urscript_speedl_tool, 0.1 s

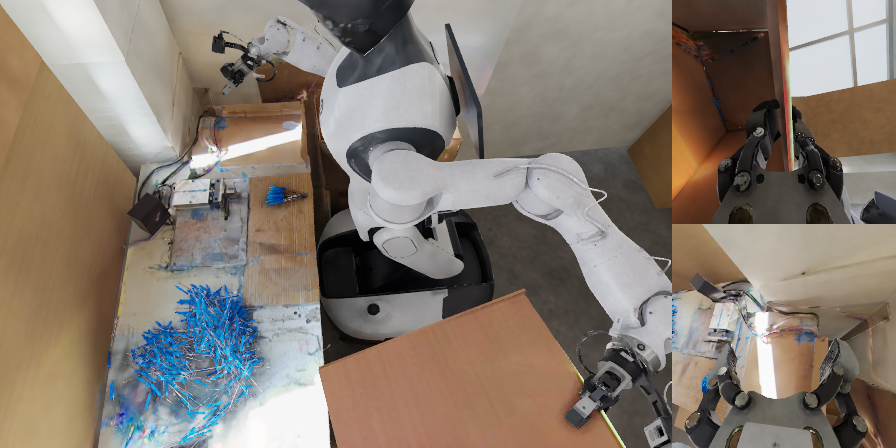R -374 967 1056, -79 53 -31, -17 29 94, 120. L 382 732 42, -78 2 -62, -16 -97 17, 10. Camera 1556, 0 88 48, 100 0 0

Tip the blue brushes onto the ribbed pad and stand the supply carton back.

speedl(in_tool([0.000, 0.000, 0.000, 0.00, 0.00, 0.00]), a=5) # right
rq_move(0) # right
speedl(in_tool([0.001, 0.005, 0.001, 0.00, 0.00, 0.00]), a=5) # left
rq_move(255) # left
